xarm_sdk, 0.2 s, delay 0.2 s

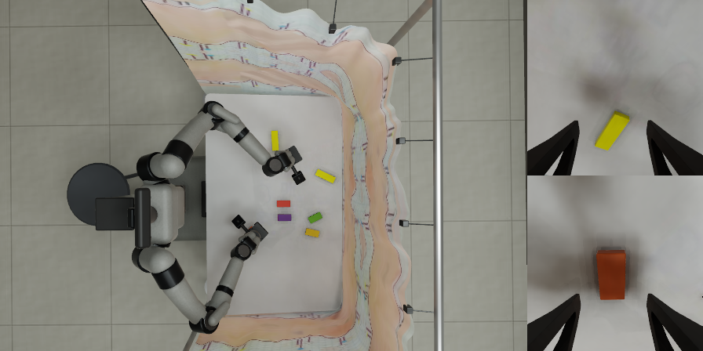R 316 -122 50, 1 0 -100, 72 70 1, 58. L 449 195 107, 0 0 -100, -86 -50 0, 59. Camera 373 119 1991, -1 1 -100, 100 0 -1
right.set_servo_cartesian([315.6, -121.8, 50.1, 179.7, 0.4, 134.3])
right.set_gripper_position(552)
left.set_servo_cartesian([449.5, 194.6, 106.8, 179.7, 0.0, -59.7])
left.set_gripper_position(560)

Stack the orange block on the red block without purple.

right.set_servo_cartesian([313.2, -120.6, 47.3, 179.7, 0.0, 134.9])
right.set_gripper_position(547)
left.set_servo_cartesian([449.6, 194.6, 106.9, 179.7, 0.0, -59.7])
left.set_gripper_position(559)
